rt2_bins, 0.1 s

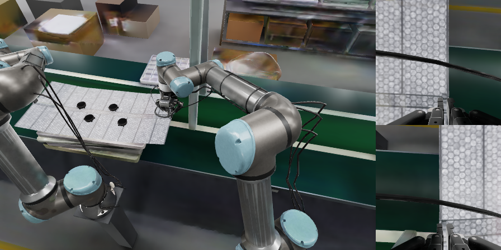R 413 162 188, 0 0 -100, -6 100 0, 8. L 360 873 187, 1 0 -100, -7 100 0, 8. Camera -295 -83 978, 64 14 -76, 22 -98 0

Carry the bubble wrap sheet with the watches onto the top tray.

0 128 128 127 128 128 128 254 128 128 127 128 128 128 255
